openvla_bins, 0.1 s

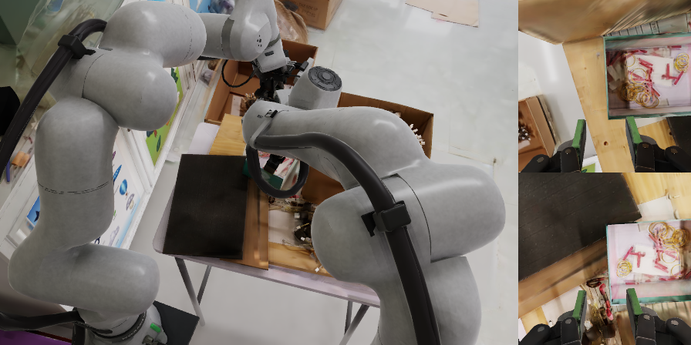R 36 -24 1205, -26 45 85, 46 -72 52, 46. L 47 -185 1308, 20 65 74, -45 73 -52, 46. Camera 1136, 0 -54 -84

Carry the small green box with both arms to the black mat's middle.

128 128 128 128 128 128 127 128 128 128 128 128 128 128
